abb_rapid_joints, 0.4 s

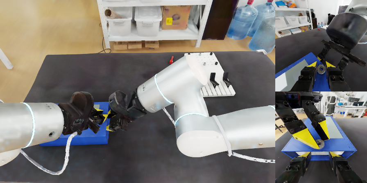R joints -17 -78 29 104 -87 64 -12, 529 147 24, -2 74 -67, 100 2 -1, 49. L joints 55 -34 -47 124 99 70 -17, 527 162 74, 55 -51 -67, -68 -73 0, 22. Camera 173 35 595, 67 0 -75, -1 -100 -1
T_ROB_R: MoveAbsJ [-17.3,-78.2,29.4,104.3,-87.4,64.3,-11.6], vmax, fine, tool0;
T_ROB_R: g_MoveTo 48.7;
T_ROB_L: MoveAbsJ [54.8,-34.0,-46.8,123.6,99.1,69.8,-16.7], vmax, fine, tool0;
T_ROB_L: g_MoveTo 21.9;

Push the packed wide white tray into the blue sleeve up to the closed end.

T_ROB_R: MoveAbsJ [-16.4,-79.2,29.2,103.3,-87.7,64.4,-11.1], vmax, fine, tool0;
T_ROB_R: g_MoveTo 49.6;
T_ROB_L: g_MoveTo 7.7;
